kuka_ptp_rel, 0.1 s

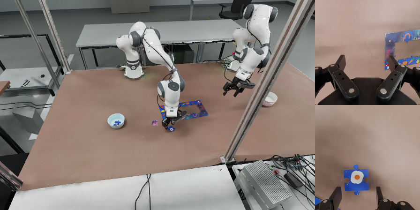R joints 21 51 -4 -80 2 131 -19, 691 -302 25, 1 -3 -100, 59 -80 3, 59. L joints -25 28 -6 -99 -13 134 -23, 585 146 171, 0 -25 -97, 2 -97 25, 84. Camera 1492 -486 987, -73 9 -68, 12 99 0

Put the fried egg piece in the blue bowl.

R: PTP_REL {A1 0.04, A2 0.03, A3 0.01, A4 0.02, A5 -0.08, A6 -0.01, A7 0.09}
R: GRIP(58.6)
L: GRIP(83.8)
